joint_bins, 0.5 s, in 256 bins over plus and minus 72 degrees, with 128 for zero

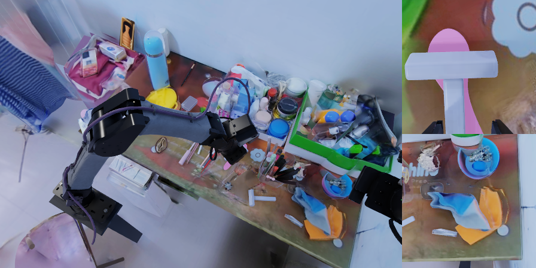R joints -14 74 91 -79 -7 -11, 275 -358 314, 47 1 -88, -2 -100 -2, 90. L joints -46 127 89 -28 -6 -17, 366 -38 34, 35 -21 -91, -47 -88 2, 26. Camera -17 -110 800, 44 24 -87, 47 -88 0

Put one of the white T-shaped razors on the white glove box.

128 128 128 128 128 128 255 128 128 128 128 128 128 72
